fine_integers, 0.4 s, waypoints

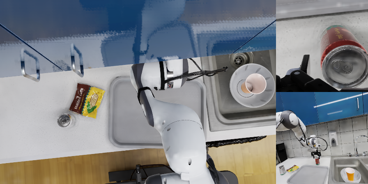R 660 -52 92, -1 0 -100, 20 98 0, 87. Camera 421 71 1372, 10 -1 -99, -11 -99 0
65976,-5209,9197,-3193,-31192,-24,8708

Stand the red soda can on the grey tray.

66373,-5252,7797,-3177,-31234,60,3340
